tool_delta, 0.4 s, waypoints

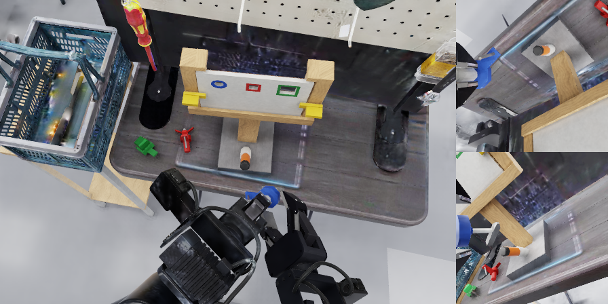R 88 662 129, -19 42 89, -58 68 -45, 51. L 53 640 129, 43 73 53, 58 -67 45, 15. Camera 857, 0 94 33, 100 0 0

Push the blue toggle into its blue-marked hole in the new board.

R493497477510493478501 L510503495501513521485
